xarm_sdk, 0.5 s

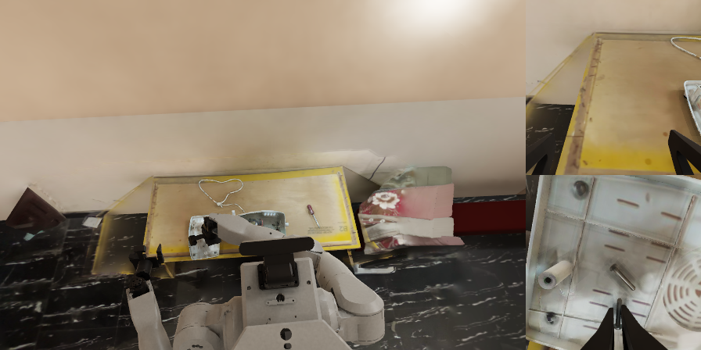R 443 275 39, -7 21 -97, 95 33 0, 6. L 402 528 154, 92 1 -40, 1 -100 -1, 89. Camera -85 38 1514, 51 -3 -86, -9 -100 -2
right.set_servo_cartesian([443.0, 275.3, 38.9, 179.8, -12.9, 109.1])
right.set_gripper_position(59)
left.set_servo_cartesian([401.8, 527.8, 154.4, -178.3, -66.5, -1.1])
left.set_gripper_position(844)

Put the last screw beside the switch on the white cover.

right.set_servo_cartesian([443.2, 275.5, 39.4, 179.8, -12.9, 109.1])
right.set_gripper_position(165)
left.set_servo_cartesian([401.8, 527.5, 154.4, -178.3, -66.5, -1.1])
